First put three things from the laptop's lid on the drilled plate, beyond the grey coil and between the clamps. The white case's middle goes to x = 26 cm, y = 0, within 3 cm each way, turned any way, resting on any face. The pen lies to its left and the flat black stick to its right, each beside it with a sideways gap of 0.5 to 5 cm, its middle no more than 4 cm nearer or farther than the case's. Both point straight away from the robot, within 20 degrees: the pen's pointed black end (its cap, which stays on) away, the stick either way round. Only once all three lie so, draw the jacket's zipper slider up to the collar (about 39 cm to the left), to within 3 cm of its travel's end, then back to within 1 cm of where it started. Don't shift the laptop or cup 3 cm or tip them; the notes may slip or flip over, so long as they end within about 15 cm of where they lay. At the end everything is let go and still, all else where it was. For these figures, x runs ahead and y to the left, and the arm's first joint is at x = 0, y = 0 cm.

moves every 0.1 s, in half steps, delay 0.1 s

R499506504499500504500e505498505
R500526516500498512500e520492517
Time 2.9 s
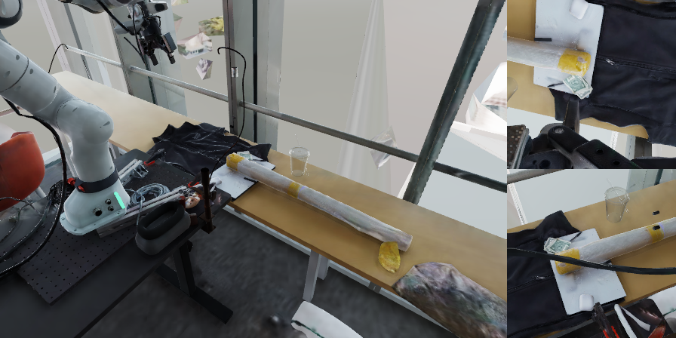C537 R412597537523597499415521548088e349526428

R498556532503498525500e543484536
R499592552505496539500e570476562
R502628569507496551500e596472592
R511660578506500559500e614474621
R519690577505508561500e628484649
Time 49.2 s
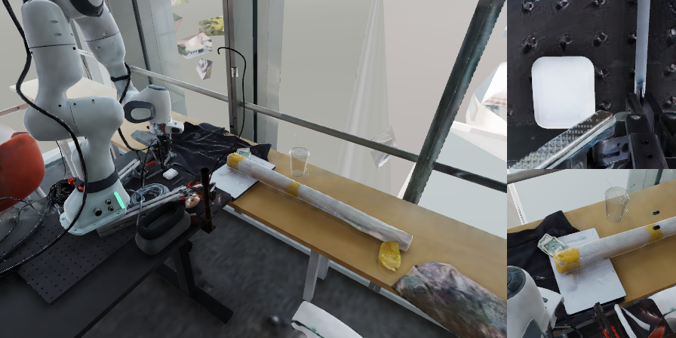C537 R399697509491599489420500560007e365532485

R504500501
R504500501
R504500501
hold
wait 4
R502500500498500500514
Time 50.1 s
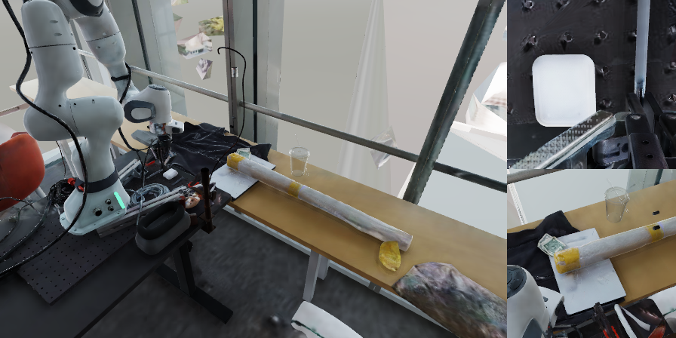C537 R399697509491599489421500561007e365532485

R502498500498500500514
R504494503498500500513
R505490507
R510480514
R511472520
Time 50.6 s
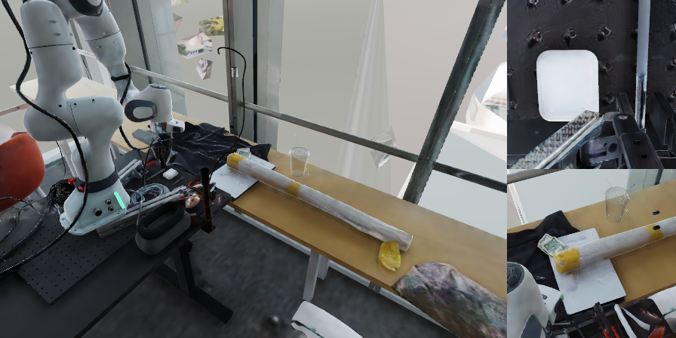C537 R401696510492599488420501560020e365531483

R514462530
R515456536
R527460552504524501500
R535468566504548499500
R548480575505566497505
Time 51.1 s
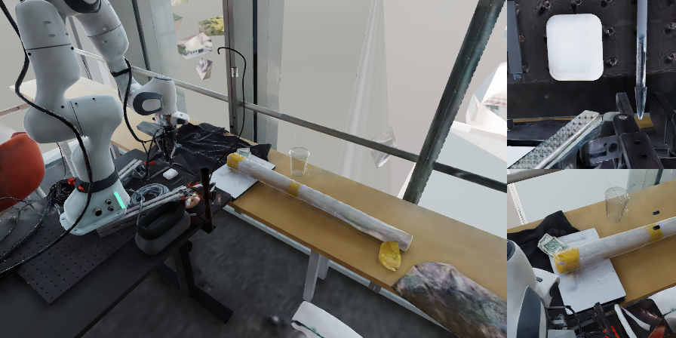C537 R406690517492599489426501567020e366529480

R557490581503576494505
R567502580499580492508
R574512579495582491500
R574522577493582491506
R572530577493582491500
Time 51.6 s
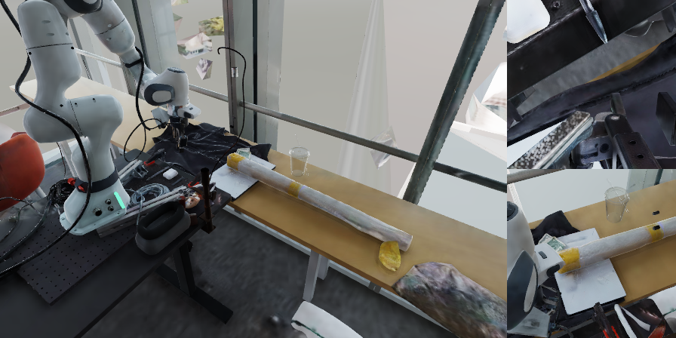C537 R417686532490599497467500595030e364533486

R572540575493582491506
R573546573493584491500e470588611
R573552573493584491506
R573558573493584491500
R573564573493584491505
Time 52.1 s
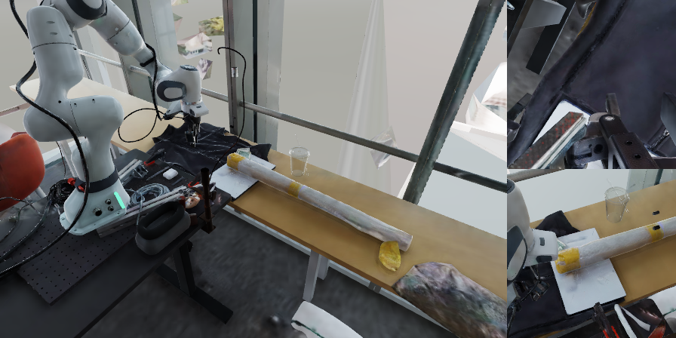C537 R429689545494600500520501598039e361543501

R573568571495584493500
R573572571495584493505
R573572569497584494500
R566584564497574495500
R556594558499564496500
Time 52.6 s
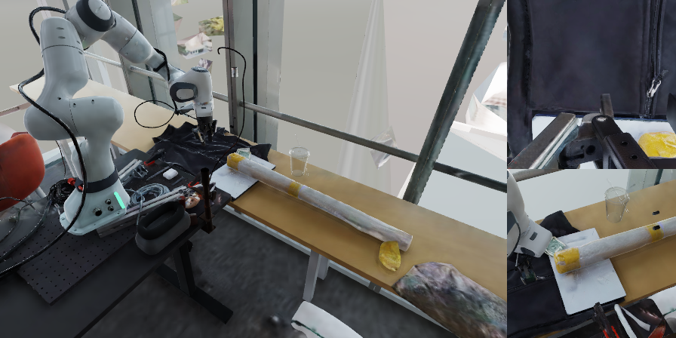C537 R442695557499600501566500575044e360558513

R539604542498542498500
R526610530498526500500
R514596518498514502500
R509578511500508502500
R505556509502506502500
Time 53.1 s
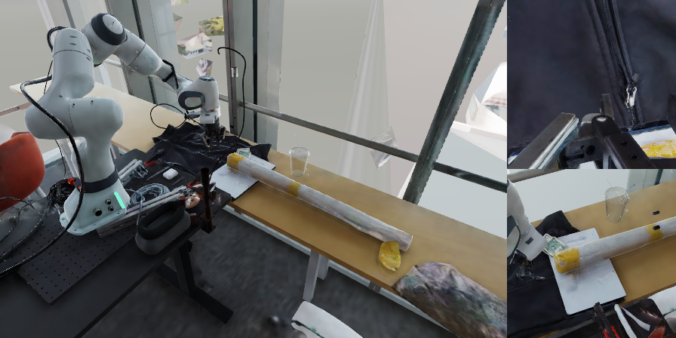C537 R447708562501600498578500563044e363570521

R501538508504504503500
R499528506504504503500
R497526506503504505500
R497526504503504505500
R496526501503504505500
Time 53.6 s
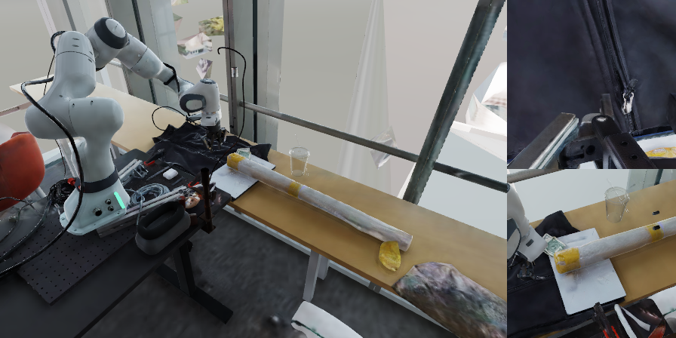C537 R448710563501600499578500563044e364574522

R498524500
R500516500
R502508502
hold
hold
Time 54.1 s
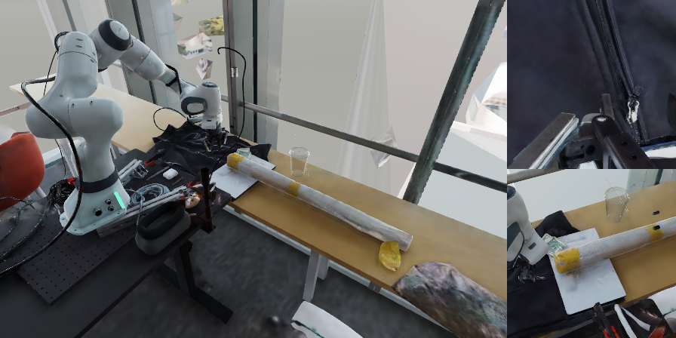C537 R447713563499600500579501561044e366575523

hold
hold
hold
hold
hold
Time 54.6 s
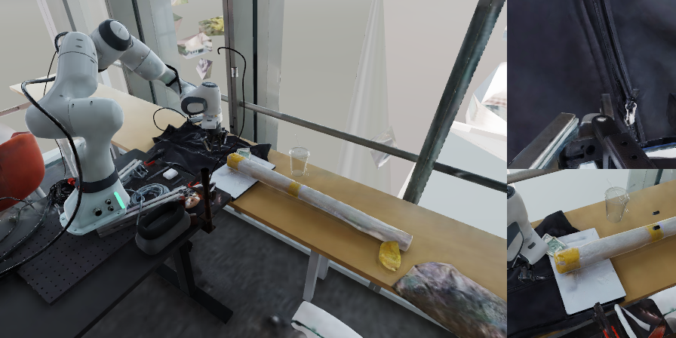C537 R448713564499600500579501561044e366575523

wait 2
R499500496
R498512498498500500478
R500524498498500500478
R500530498498500500482
R504532501500500498492
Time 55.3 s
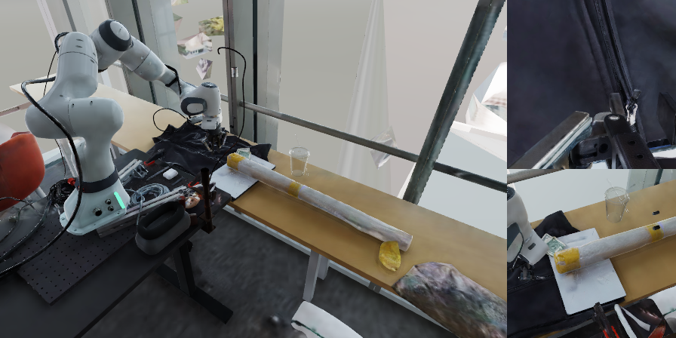C537 R447715563499600500579501562022e365576523

R506526503
R507516505
R507510507
R509504507
R507504509
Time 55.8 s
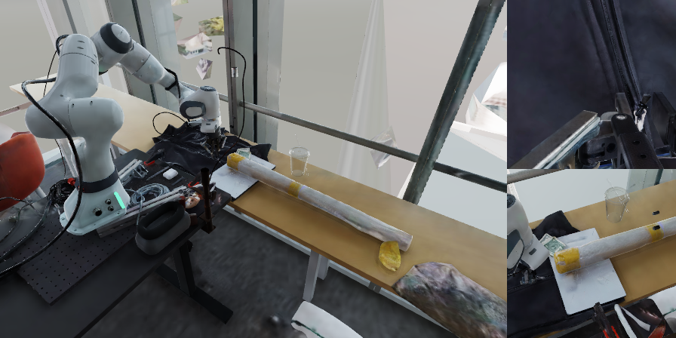C537 R447717563501600499579500562022e365578524

R507504507
R505504507
R504504503
hold
hold
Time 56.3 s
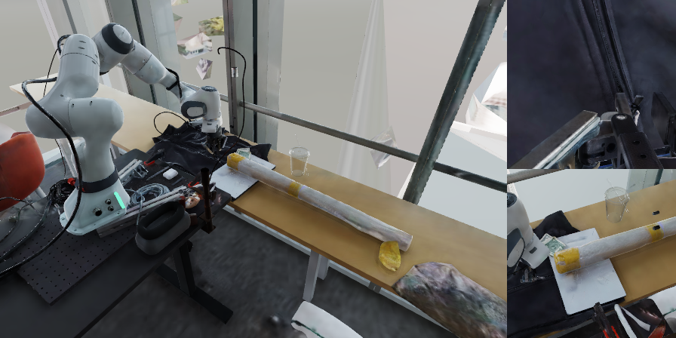C537 R448718563500600500579500562022e366578524

hold
hold
hold
R500498500498500502478
R500498500498500502478
R500498500498500502481
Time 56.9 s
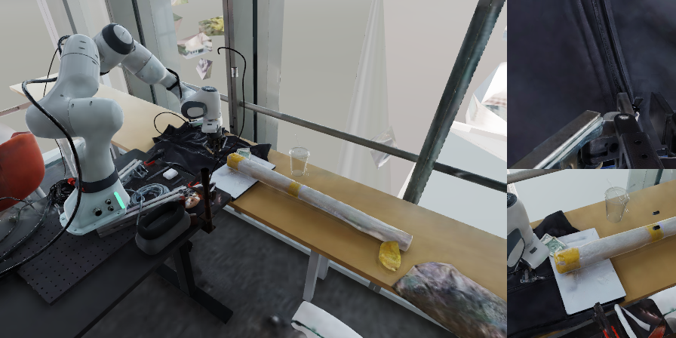C537 R448718564500600500579500562009e366578524

R498498498498500502491
hold
hold
hold
hold
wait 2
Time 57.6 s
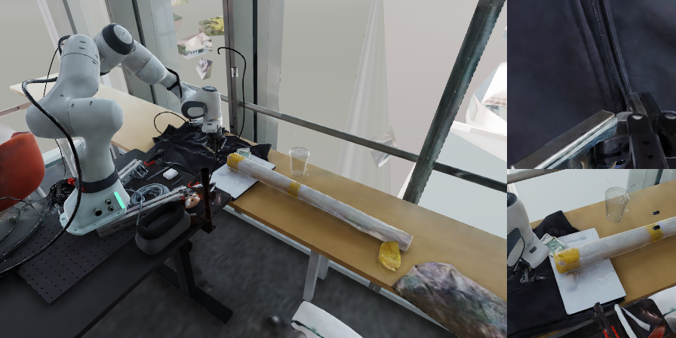C537 R448718564500600500578500562005e366578524

hold
hold
hold
hold
hold
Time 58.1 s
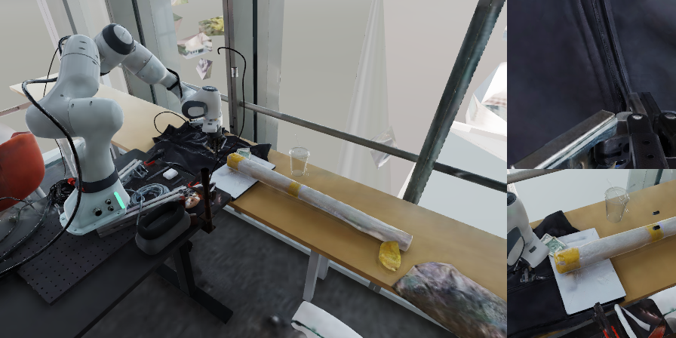C537 R448718564499600499579501562005e366578524

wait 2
R487500508
R475500519
R453502534
R435502547
R417502561
R404502567
R399502573
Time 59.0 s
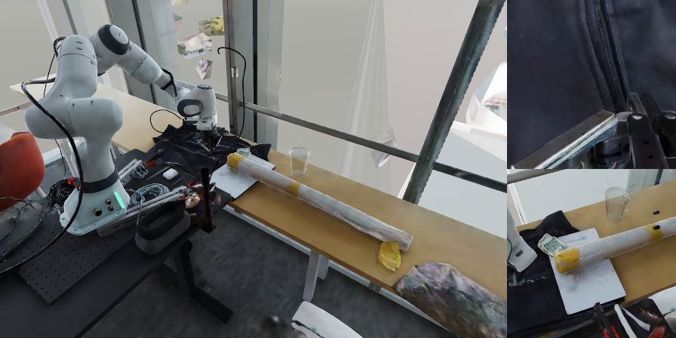C537 R438718571499600499579501562005e360579524

R397504572
R397504574
R397504574
R399504575
R399504575
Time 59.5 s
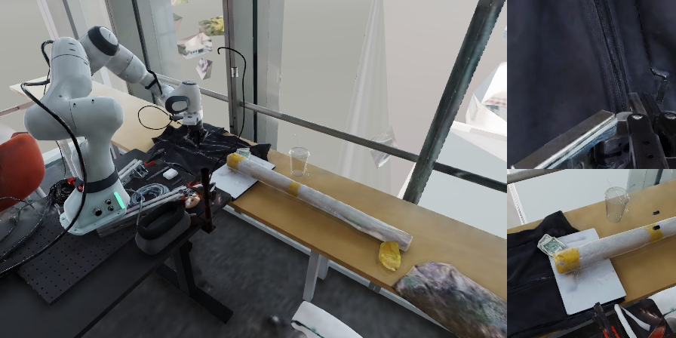C537 R419719584500600498579501562005e351581523

R398504577
R396504578
R396504580
R394504580
R394504582
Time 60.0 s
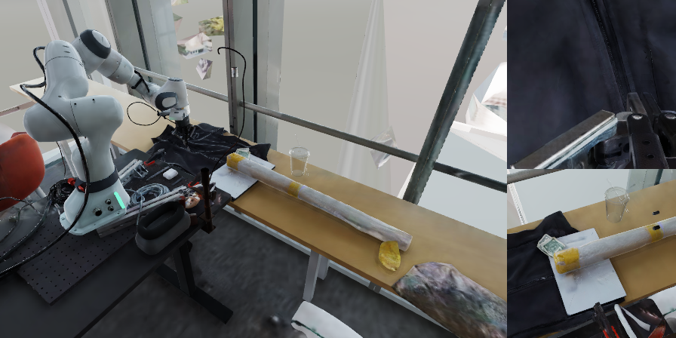C537 R401719596500600498579501562005e343584522

R394504582
R395504582
R395504582
R402504579
R409506574
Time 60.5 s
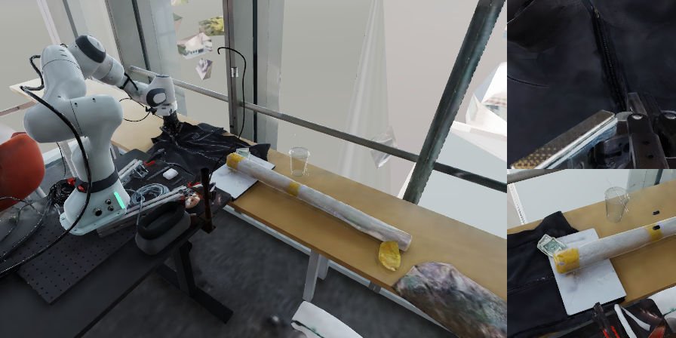C537 R383719608501600498579501562005e339589521

R422506566
R433506557
R447504547
R458504541
R471502532
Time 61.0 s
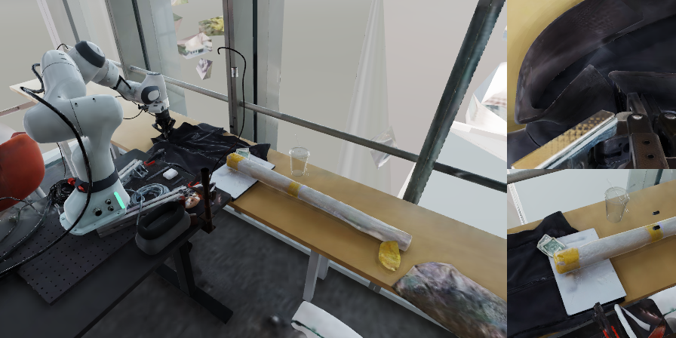C537 R373720616501600498579501562005e337593522

R480502525
R485502520
R487502518
R489502519
R489502519
R490502517
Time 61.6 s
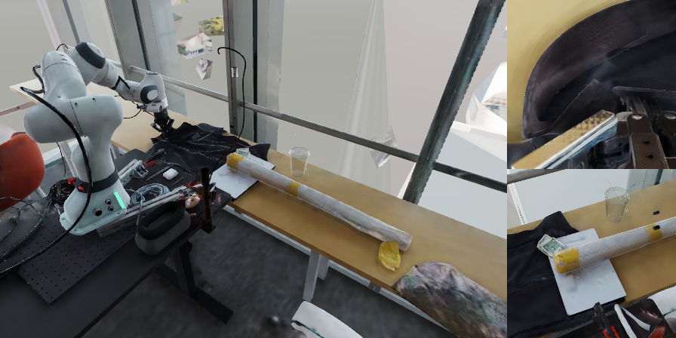C537 R372720617501600498579501562005e337594522

R494502515
R496502514
R499502510
R501502508
R501502506
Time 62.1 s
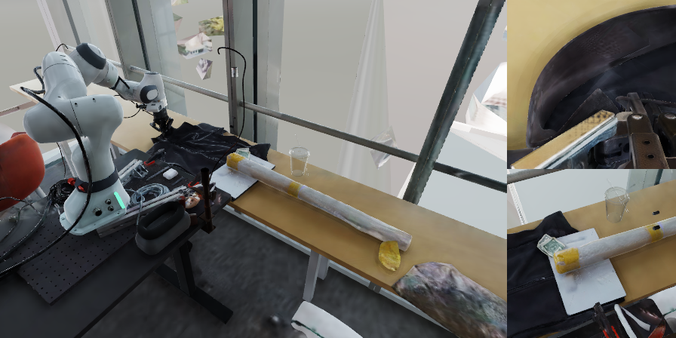C537 R371720618500600498579501562005e337595522

hold
hold
hold
hold
hold
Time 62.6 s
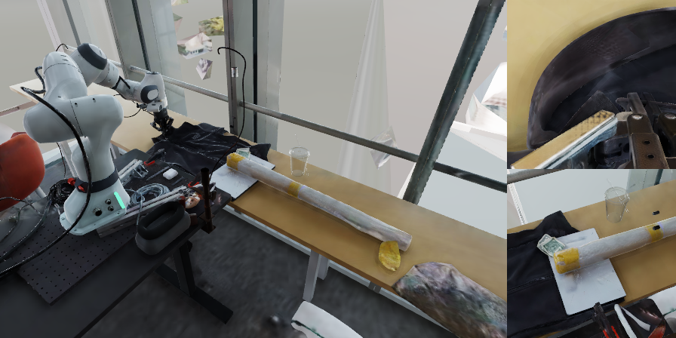C537 R371720619499600499579501561005e338595522

hold
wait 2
R514500490
R525498479
R543498464
R562498448
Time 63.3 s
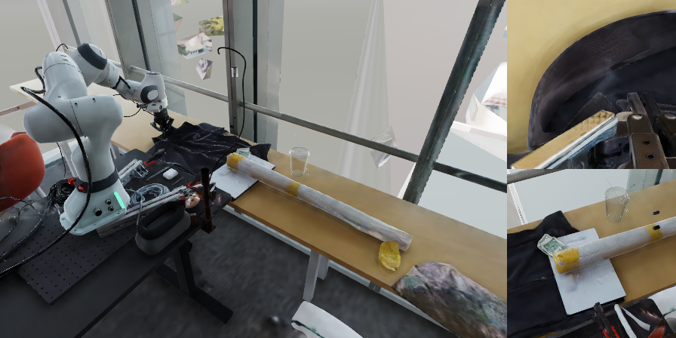C537 R372720619499600500579501562005e338594522

R580498431
R592498418
R599498411
R600496409
R598496407
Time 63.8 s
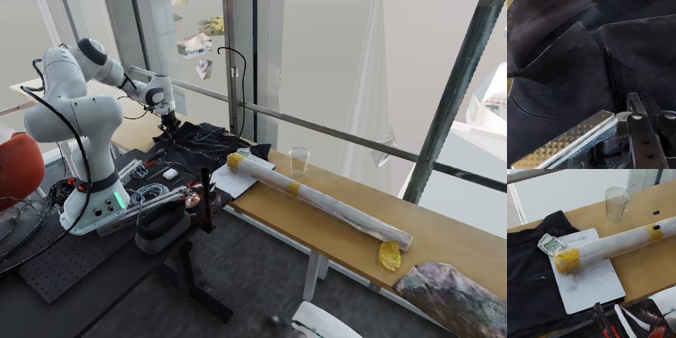C537 R386719610499600501579500562005e340589522

R596496408
R594498408
R591498410
R591498412
R591498412
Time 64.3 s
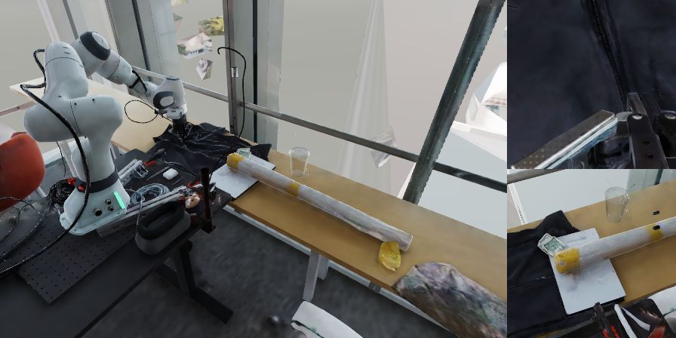C537 R403719597499600500579500562005e345584522

R589498414
R589498414
R589498416
R588496418
R586496419
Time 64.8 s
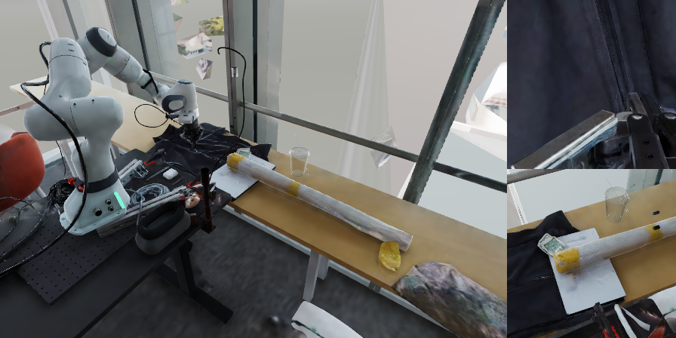C537 R420719585500600500579500562005e352581523

R586496421
R586498423
R586498423
R579498430
R572498435
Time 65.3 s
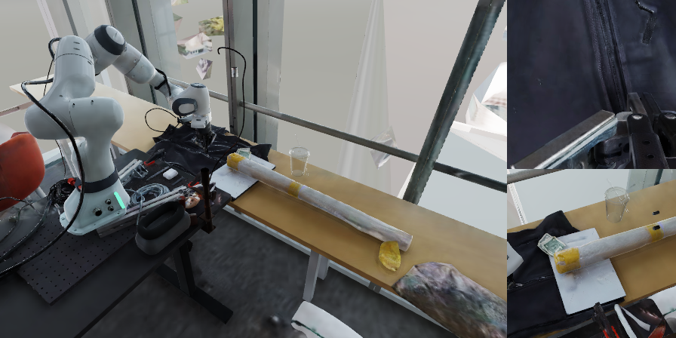C537 R437718572500600500579500562005e360579524

R558498446
R547498456
R531498468
R519498476
R508498485
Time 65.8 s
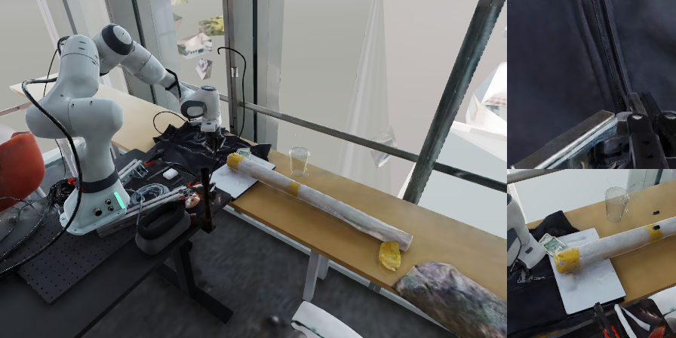C537 R447718565500600499579501562005e366579524

R501498490
R497498494
R495498493
R495498493
R495498493
R495498493
R495498493
R495498493
R495498493
R495498493
R495498493
R495498493
R495498493502502500520
R495498493502502500520
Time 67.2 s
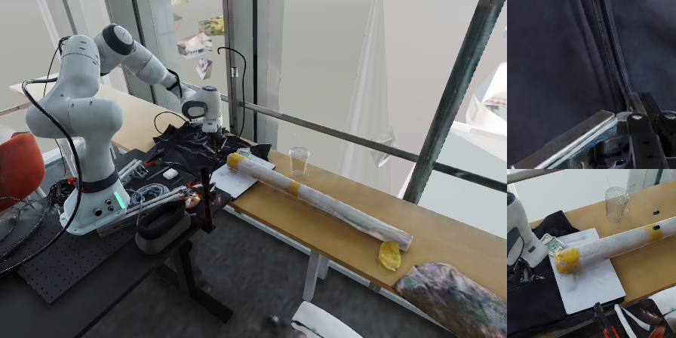C537 R448718564500600499578500562006e366579524

R495480493500502500526
R489464490500500502516
R483428490497500504527
R475394488497500504520
R462370485497502506537
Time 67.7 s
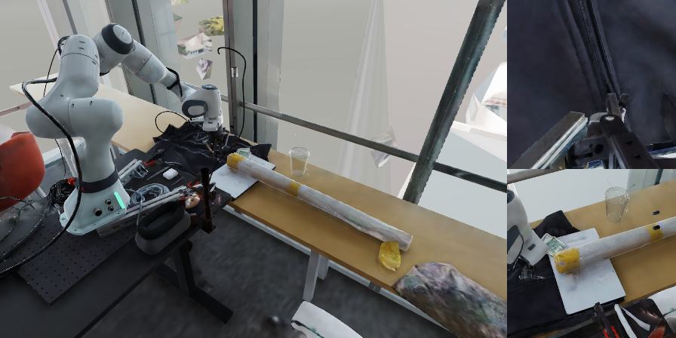C537 R451713566504600501578496563045e365576523

R446362480497504510527
R439376473496504512529
R440394469494506513520
R446424466494506513514
R454446465494506511505
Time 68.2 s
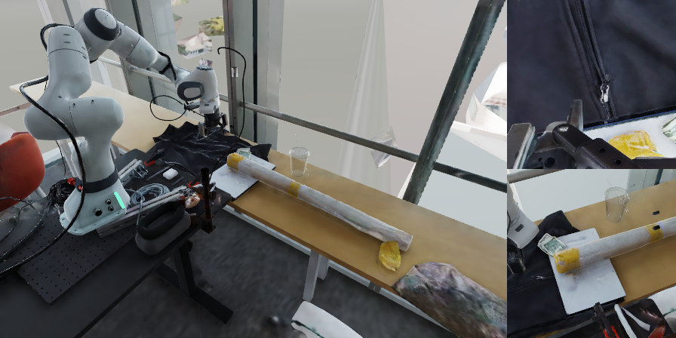C537 R448693568504600503577495563084e360565518

R461468464492506511500
R467480465492506511500
R468486467493506509500
R470486470493506509500
R470486471493506509500
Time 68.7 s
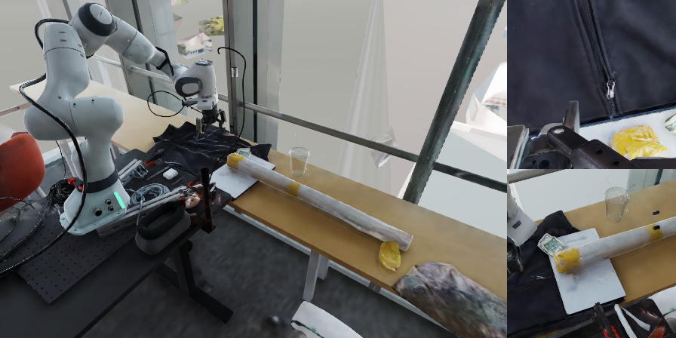C537 R446691567504600503577495563088e358561515

R471486474493506509500
R475486480495504507500
R482488487497502506500
R489492492
R496496497
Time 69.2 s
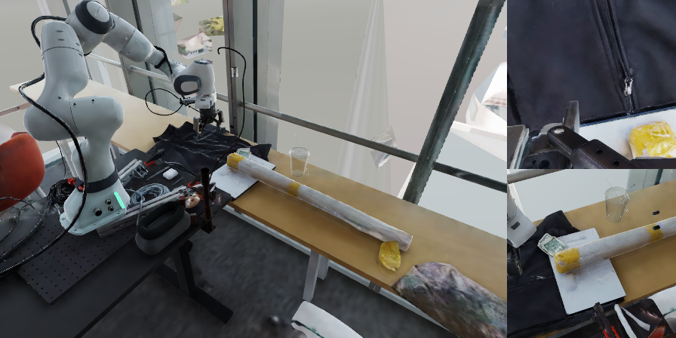C537 R443689564500600500579500562088e358559514

hold
R504504501
R504504503
R504504503
R504504503
R504504503
R504504503
R504504503
R504504503
R504504503
R504504503
R504504503
R504504503
R504504503
R504502503
R504502503
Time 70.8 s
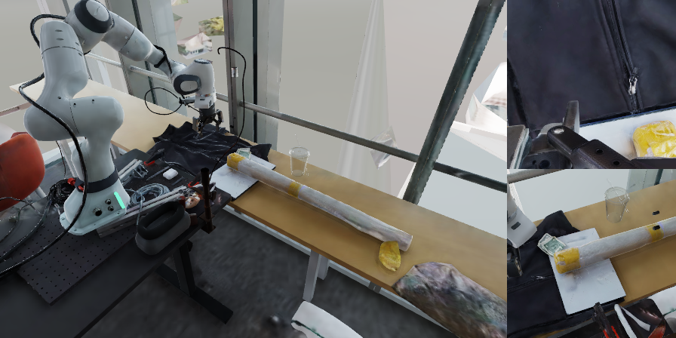C537 R443689564500600499579501562088e358558514

hold
hold
hold
hold
hold
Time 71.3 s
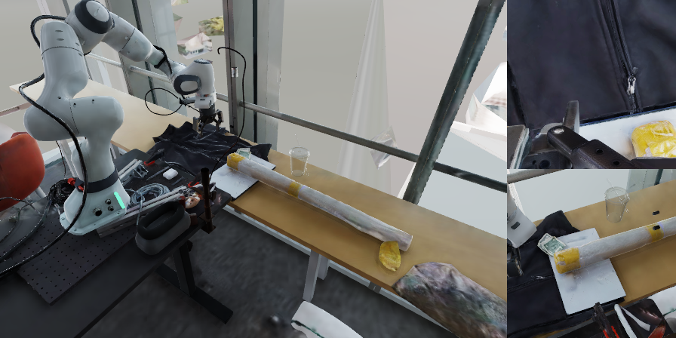C537 R443689564500600499579501562088e358559514

done
